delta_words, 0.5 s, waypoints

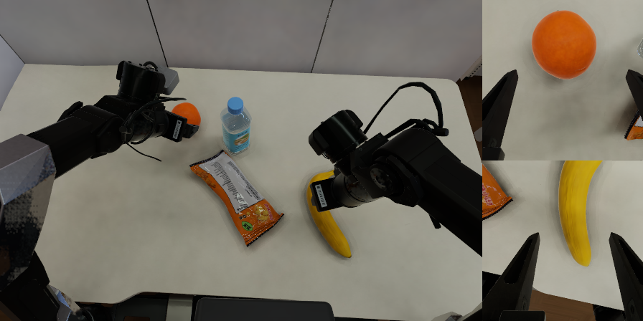R 169 553 186, -4 98 17, 97 0 24, 62. L -143 571 369, 25 78 57, 91 0 -41, 96. Camera 665, 0 90 43, 100 0 0

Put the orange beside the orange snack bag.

R right 0 open 1 L right 11 down 60 away 37 tipnear 1 ccw 1 tipleft 1 open 1
